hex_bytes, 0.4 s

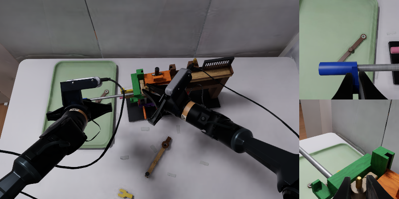R -5 626 315, -79 21 58, 58 -5 81, 14. L -186 628 272, -10 76 64, 99 0 15, 6. Camera 864, 0 91 41, 100 0 0

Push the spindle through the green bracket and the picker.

7F38007FF7FF7F8803FFF7F787F805800800800F95
